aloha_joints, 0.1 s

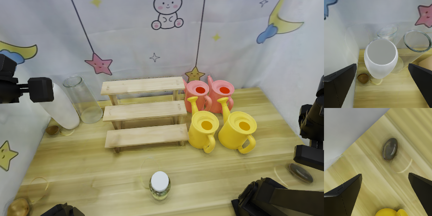R joints -44 74 54 -62 17 84, 129 -427 118, -11 -31 -95, -78 62 -11, 74. L joints 30 79 69 -41 21 24, 347 358 223, 70 -1 -72, -3 -100 0, 86. Camera -12 13 532, 63 -7 -77, -12 -99 -1
[0.521, 1.371, 1.206, -0.713, 0.370, 0.414, 1.00, -0.776, 1.289, 0.944, -1.084, 0.297, 1.462, 0.86]

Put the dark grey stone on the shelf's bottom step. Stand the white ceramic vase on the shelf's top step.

[0.521, 1.371, 1.207, -0.713, 0.370, 0.414, 1.00, -0.943, 1.437, 0.969, -1.068, 0.267, 1.568, 0.86]
